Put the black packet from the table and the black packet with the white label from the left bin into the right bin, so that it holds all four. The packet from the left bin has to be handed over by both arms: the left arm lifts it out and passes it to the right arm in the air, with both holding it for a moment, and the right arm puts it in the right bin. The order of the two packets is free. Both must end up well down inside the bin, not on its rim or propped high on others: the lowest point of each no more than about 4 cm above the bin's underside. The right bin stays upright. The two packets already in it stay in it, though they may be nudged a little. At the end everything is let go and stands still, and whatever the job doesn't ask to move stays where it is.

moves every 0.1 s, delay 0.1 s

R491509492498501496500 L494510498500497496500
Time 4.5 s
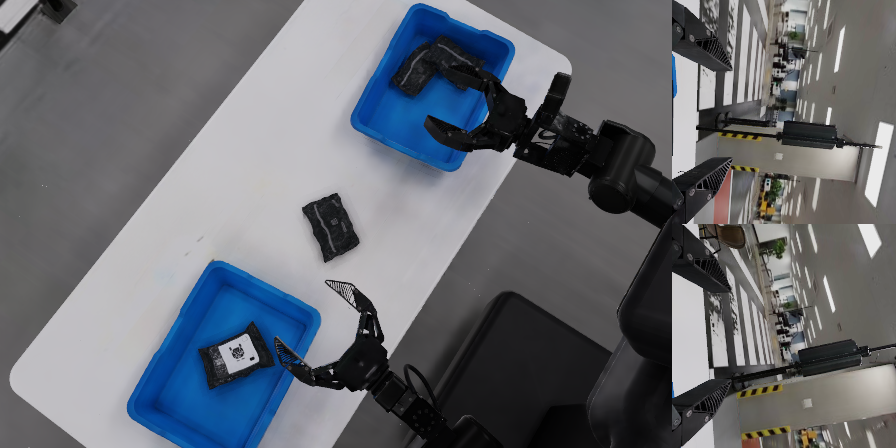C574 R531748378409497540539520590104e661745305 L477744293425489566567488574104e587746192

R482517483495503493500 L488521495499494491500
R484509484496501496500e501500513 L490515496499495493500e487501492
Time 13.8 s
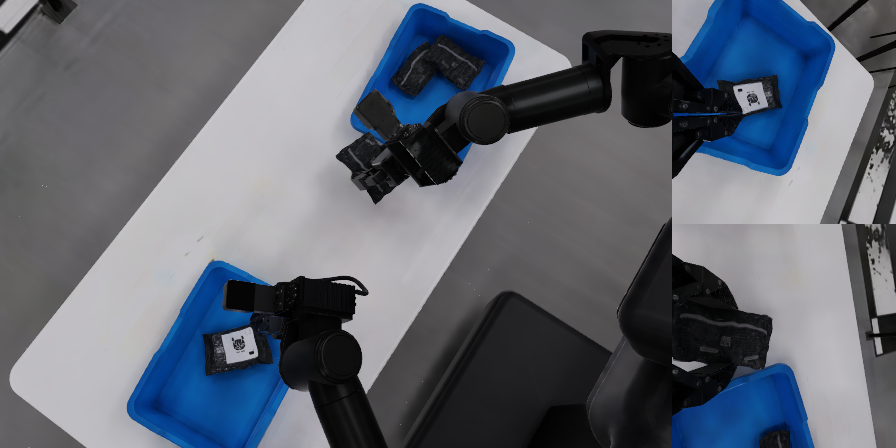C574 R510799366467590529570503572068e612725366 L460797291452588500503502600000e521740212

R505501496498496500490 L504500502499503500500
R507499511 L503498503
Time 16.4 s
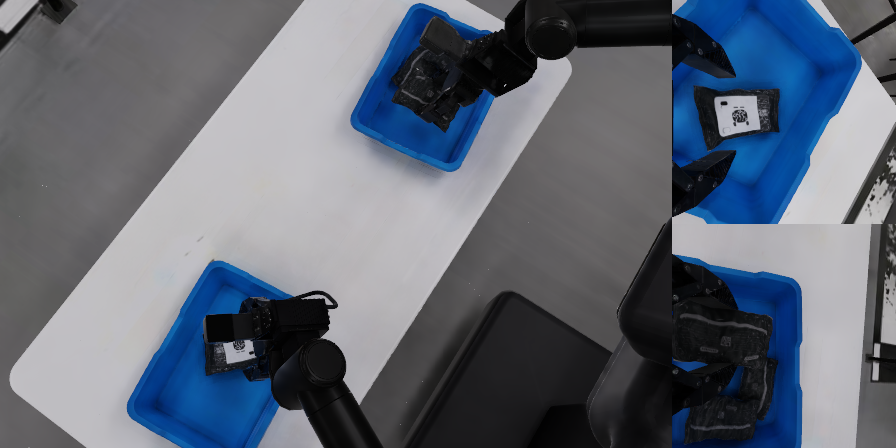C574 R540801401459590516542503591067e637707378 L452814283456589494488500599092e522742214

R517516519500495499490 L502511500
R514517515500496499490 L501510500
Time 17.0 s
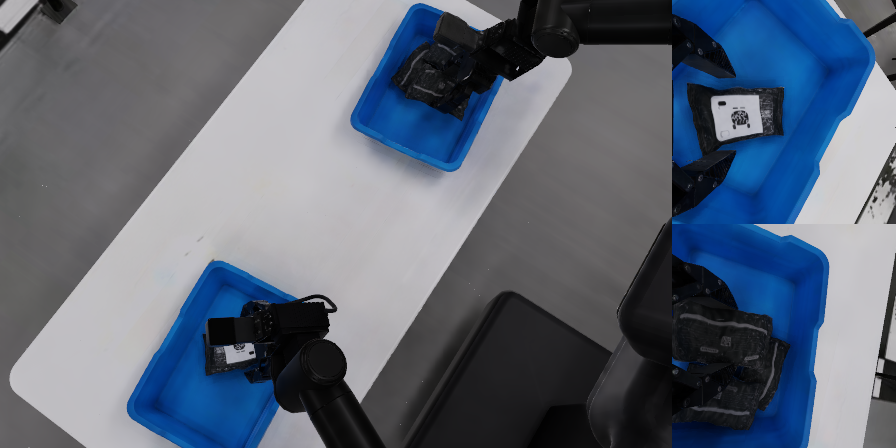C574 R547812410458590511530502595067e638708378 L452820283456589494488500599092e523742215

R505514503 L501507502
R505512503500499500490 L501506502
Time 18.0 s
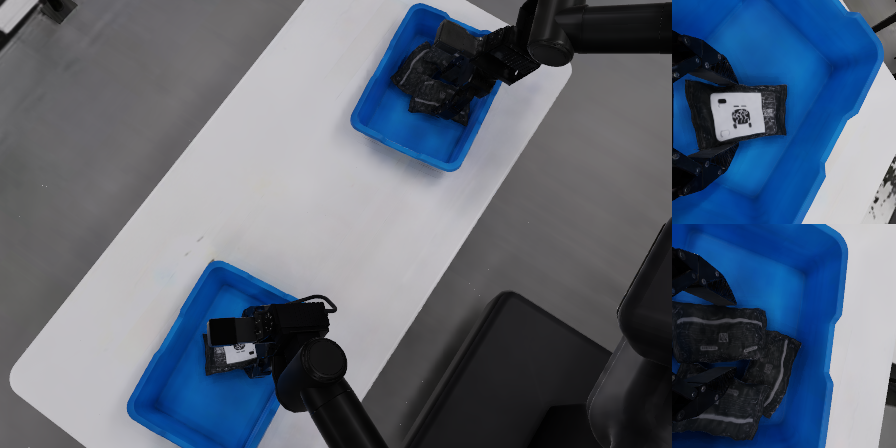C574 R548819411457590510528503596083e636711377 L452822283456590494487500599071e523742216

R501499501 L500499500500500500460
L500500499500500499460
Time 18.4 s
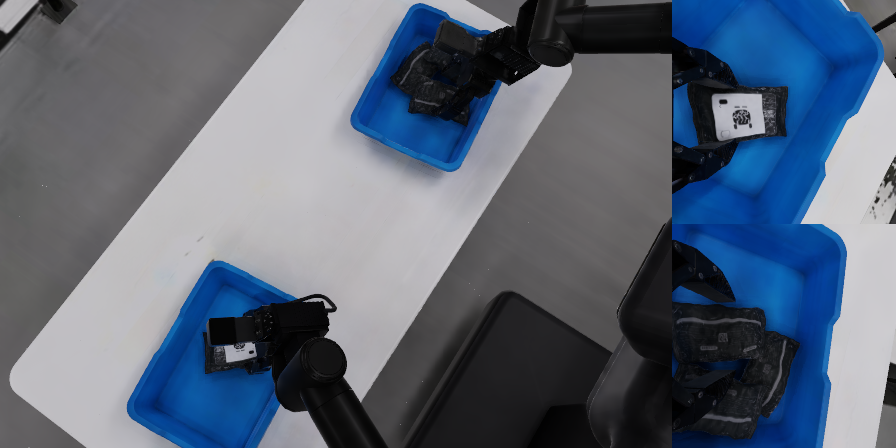C574 R548819411457590510528502596087e636711377 L453822283457590495487500599063e523742216

L499500498
hold
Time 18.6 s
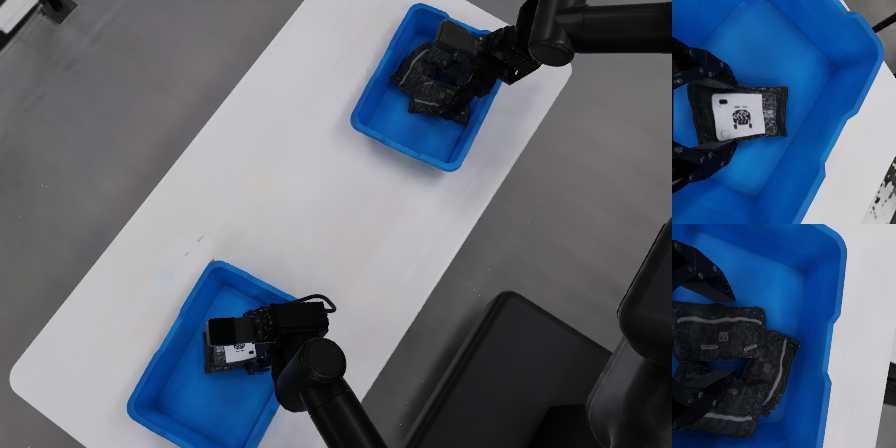C574 R548819411457590510528502596087e636711377 L452822283457590494487500599063e523742216

hold
hold
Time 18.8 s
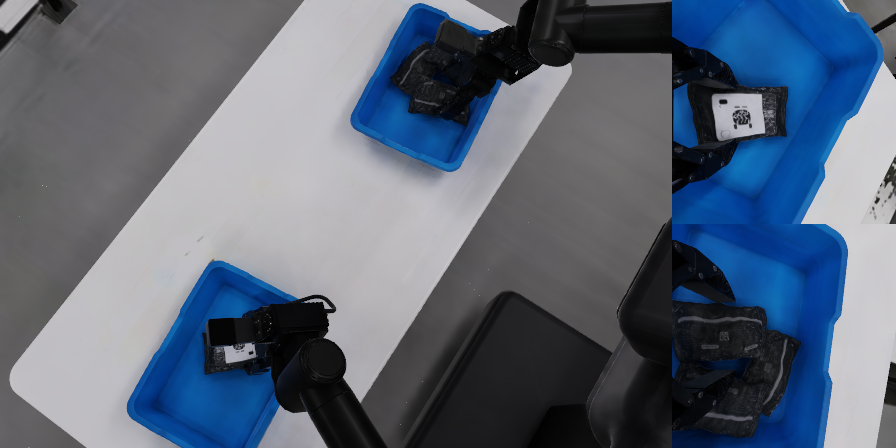C574 R549819411458590510528502596087e636711377 L452822283457590494487500599063e523742216

R500489498 L501485501500504501490
R501478496500498501500 L502469502499508501490
R497469491501496502500 L503459507500513502490
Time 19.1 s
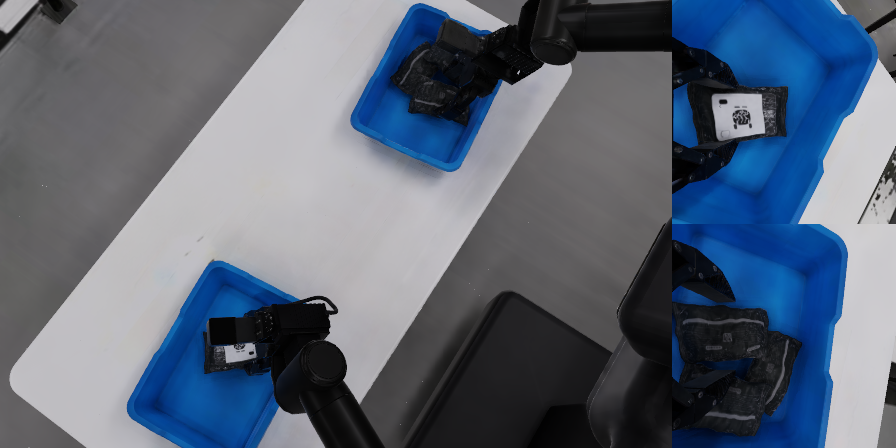C574 R549817410458590510528502596087e637709377 L453818283456590495491501600063e522742214

R495467485501495502500 L505456512500517503490
R491466479502493503500 L509460514499518503490
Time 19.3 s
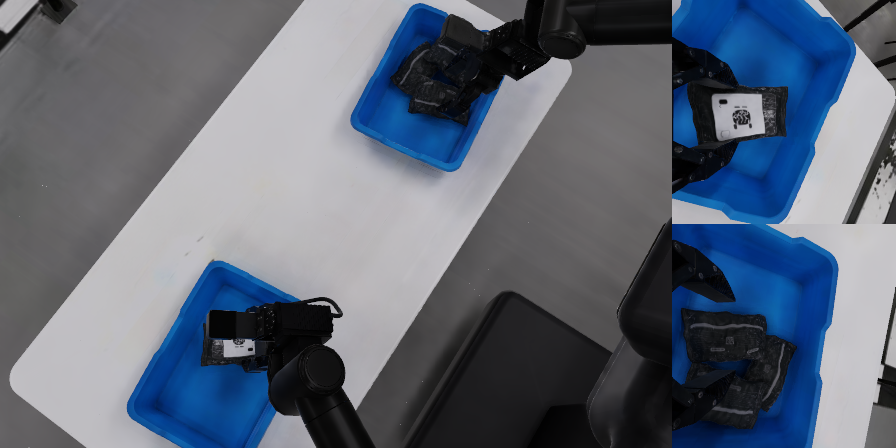C574 R549811408457590509525502597087e641706378 L454809284455589500502501600063e520740210

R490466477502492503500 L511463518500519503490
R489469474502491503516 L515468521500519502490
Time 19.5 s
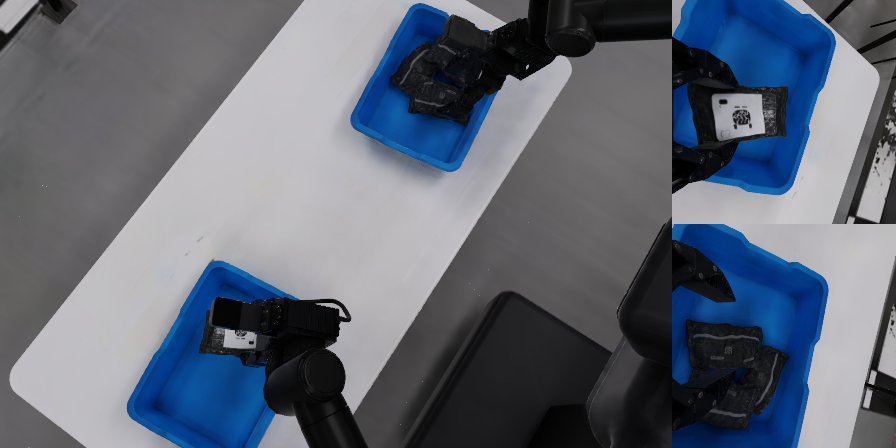C574 R548804404455589508520501598087e644702379 L456802287454588505515502599062e518738207

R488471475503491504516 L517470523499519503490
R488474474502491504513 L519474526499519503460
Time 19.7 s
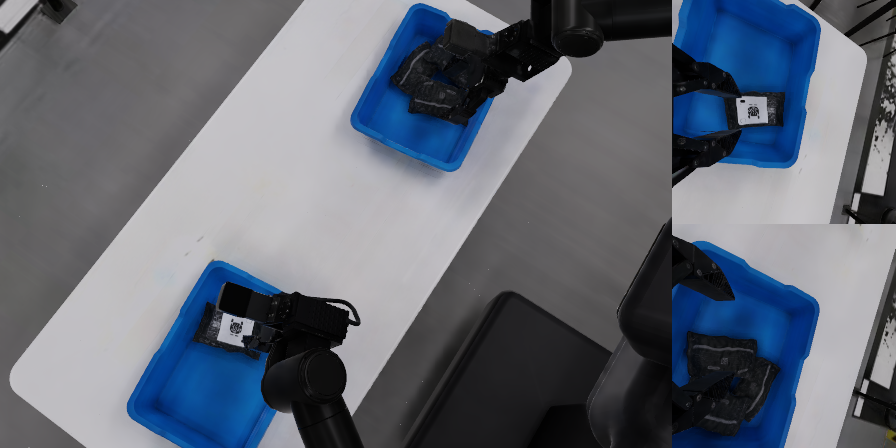C574 R546798399452588506514500599095e646700379 L459795291454588512529502596036e516736206

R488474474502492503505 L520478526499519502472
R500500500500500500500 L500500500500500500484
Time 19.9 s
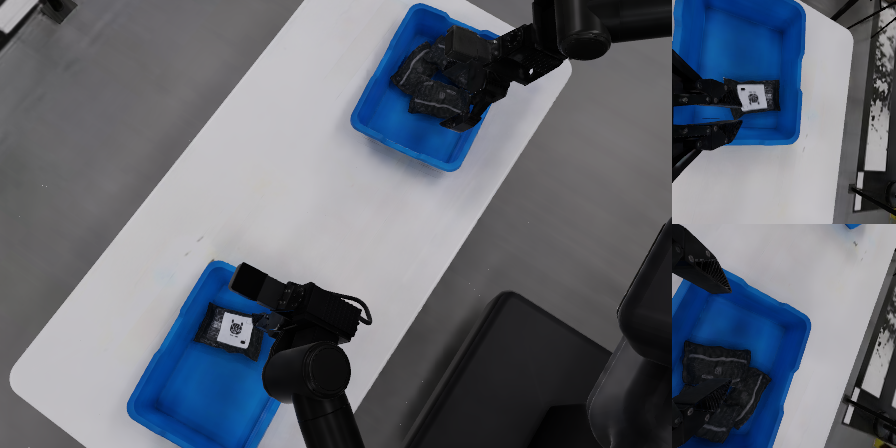C574 R544793393450586504508499600104e647698380 L464790297454587517542504591009e514734207

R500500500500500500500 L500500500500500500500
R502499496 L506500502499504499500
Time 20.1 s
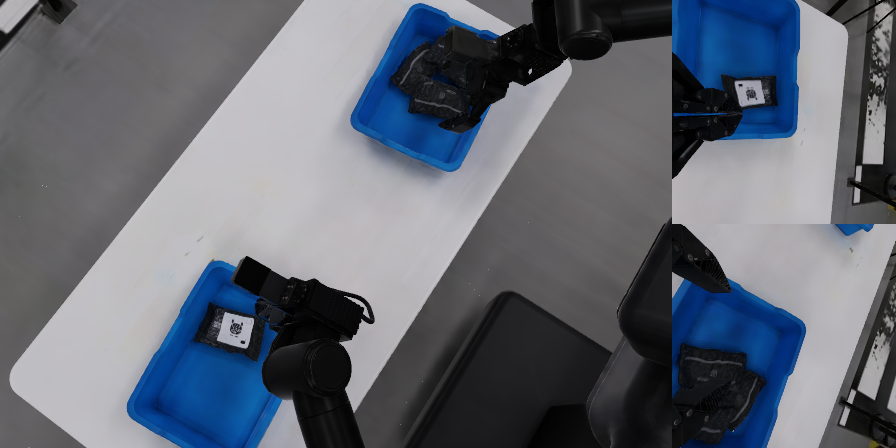C574 R544792393450586504507499600104e647698380 L464790297454587518542504591000e513734207

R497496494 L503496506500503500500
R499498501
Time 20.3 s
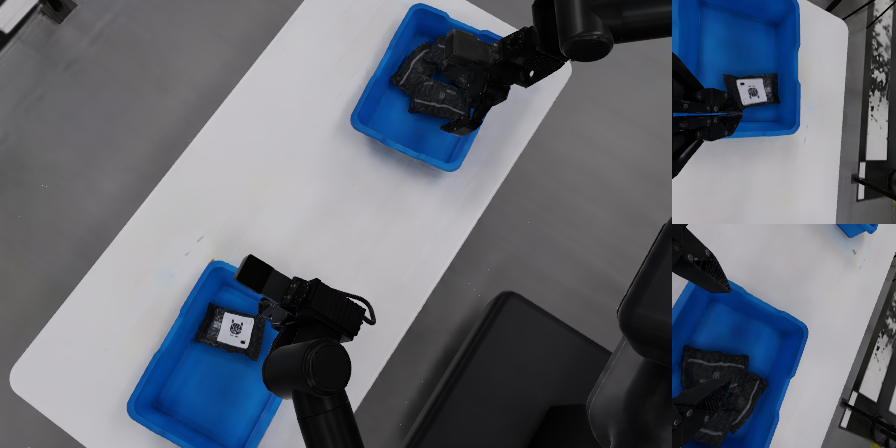C574 R544792392450586504506499600104e648698380 L465789298455587519544504590000e513734207

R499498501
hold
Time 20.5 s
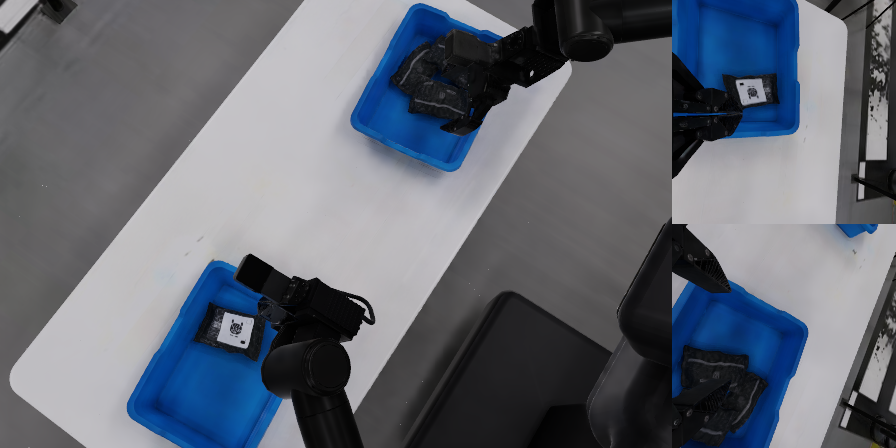C574 R544792392450586504506499600104e648697380 L464789298455587519544504589000e513734207

hold
hold
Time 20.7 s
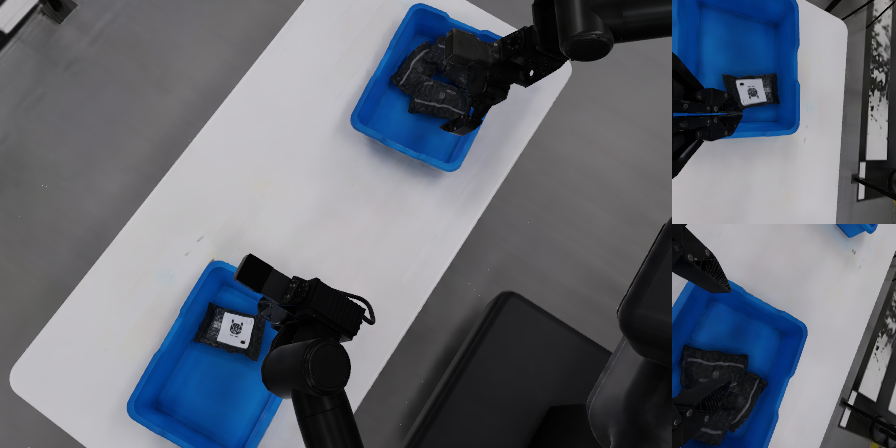C574 R544792392450586504506499600104e648697380 L465789298455587519545504589000e513734207

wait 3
L490504494500498499540
L478509488500497498540
L474516485500495497540
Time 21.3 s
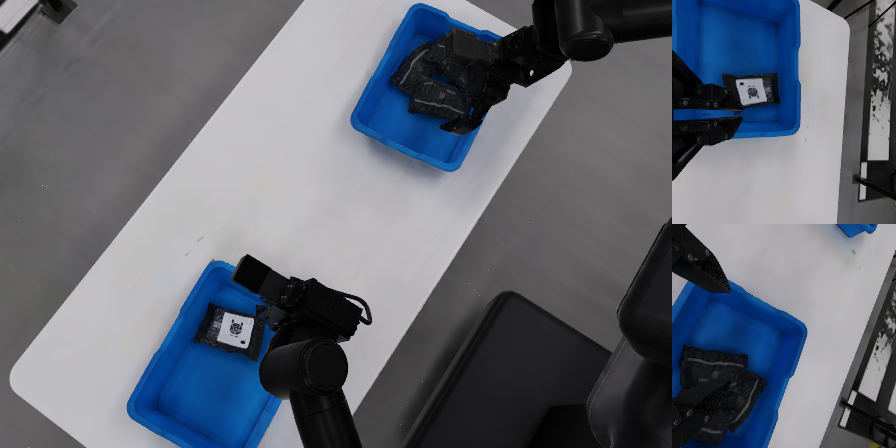C574 R544792392450586504506499600104e647697380 L463791297456588518544503590018e512733207

L477520486499494497540
L483523489499494497540
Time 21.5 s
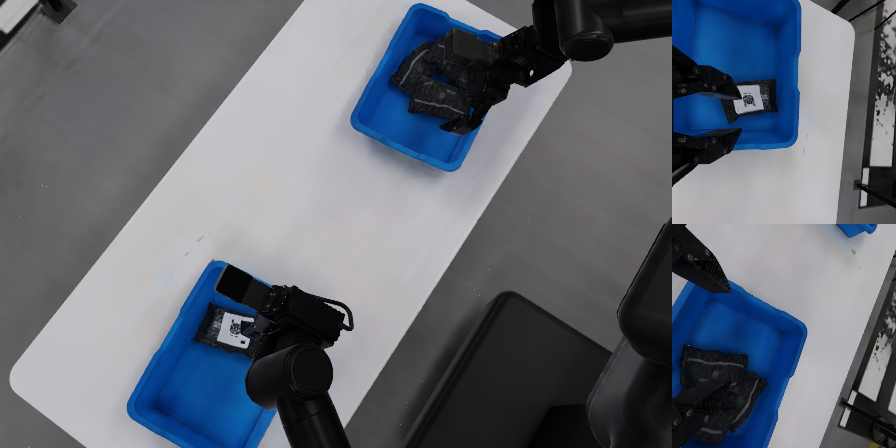C574 R544792392450586504506499600104e647697380 L458795294458589517541502591045e511732207

L486524493500495497540
L491525494500495496526
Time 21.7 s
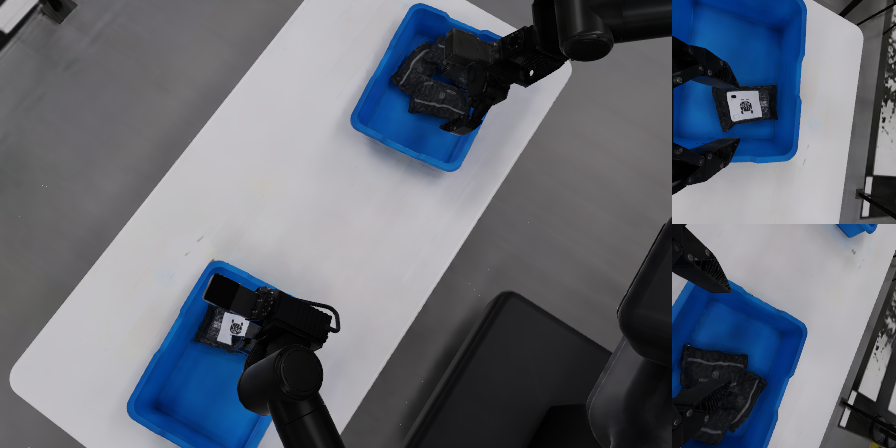C574 R544792392450586504506499600104e647697380 L454799292459590515537502593072e511732208

L492523494499495496513
L493522496499495497500
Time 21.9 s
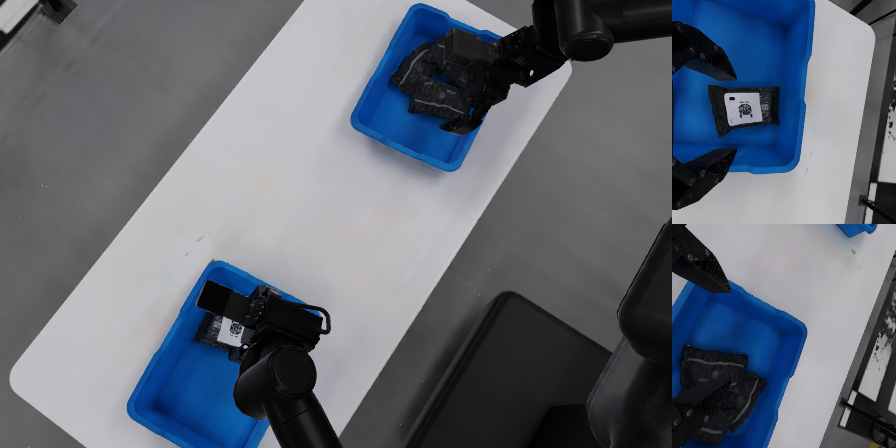C574 R544792392450586504506499600104e647697380 L453805291461591513534501594089e511733210

L494521497500495497500
L496520498500498498500
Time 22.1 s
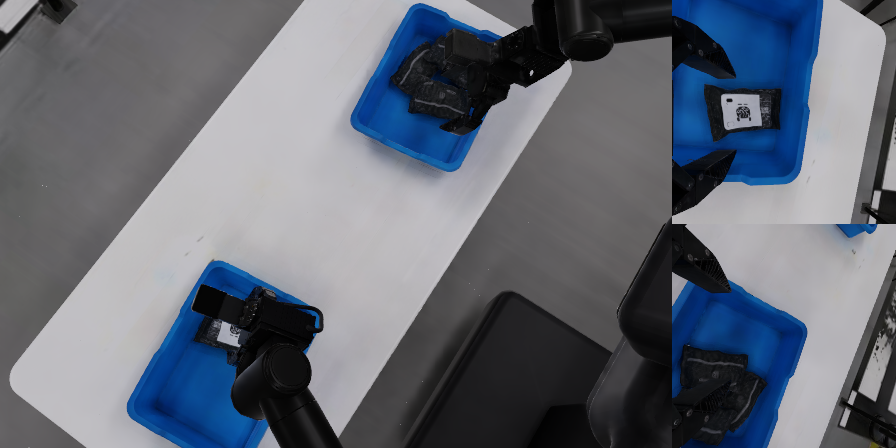C574 R544792392450586504506499600104e647697380 L452809291463592511531501595091e511733212

L496519497
L497518498
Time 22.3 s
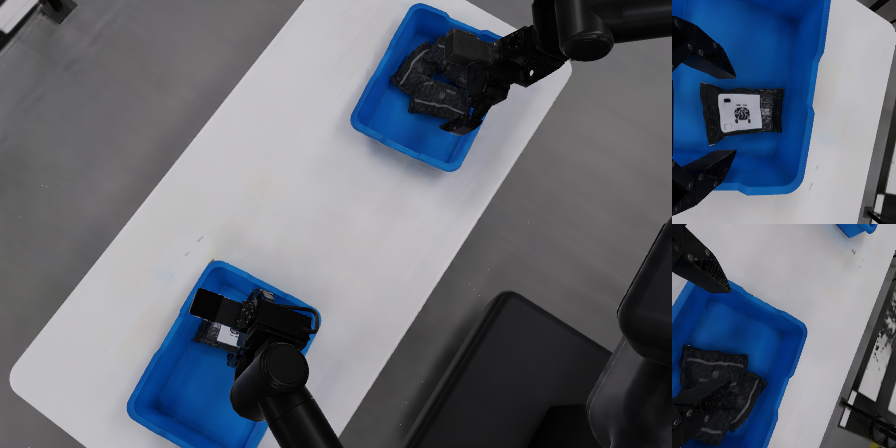C574 R544792392450586504506499600104e647697380 L451813290464593511530500595091e511733213

L498516498
L499509499
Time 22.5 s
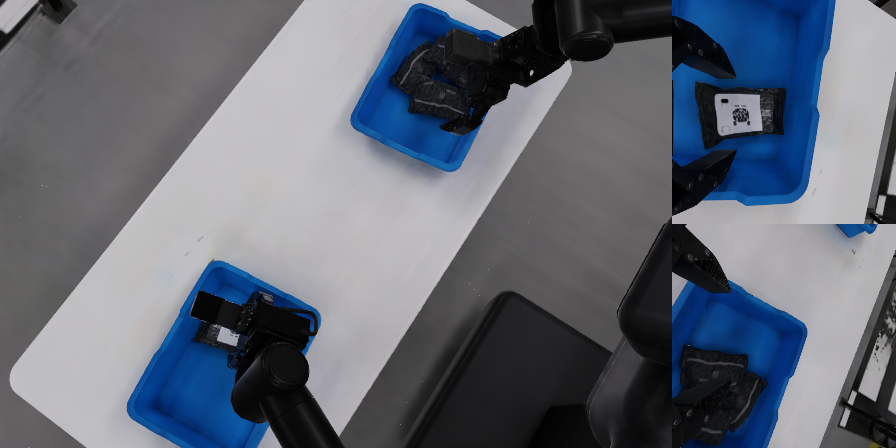C574 R544792392450586504506499600104e647697380 L450817290464593511530500595091e512733214

L499508500
L499509500
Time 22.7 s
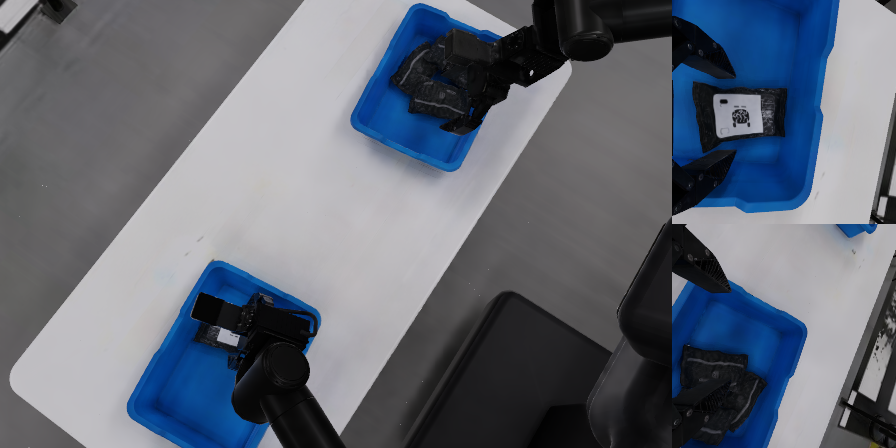C574 R544792392450586504506499600104e647697380 L450819290464593511530501595091e512733215

L499508499
L499505500
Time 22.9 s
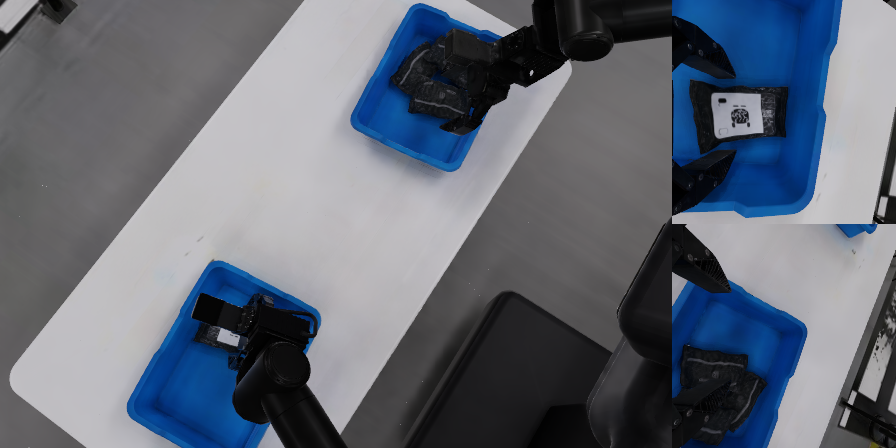C574 R544792392450586504506499600104e647697380 L450820290464593511530501595091e512734215

L499505501
L499506500
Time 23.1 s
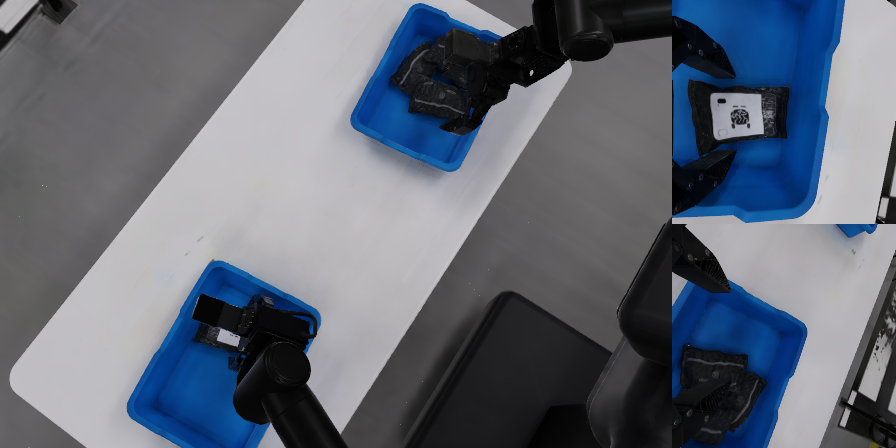C574 R544792392450586504506499600104e647697380 L450822290464593511530501595091e512734216

L499507499
L499506500
